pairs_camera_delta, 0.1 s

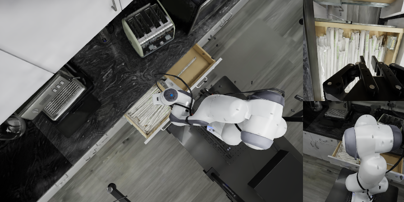R 89 -1 1249, -3 9 100, 76 64 -4, 21. Camera 1239, 0 -9 -100

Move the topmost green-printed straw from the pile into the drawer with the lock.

position x=-23 y=+31 z=+4 rotation rx=-0.9 ry=+2.1 rz=+1.3 grip=-1
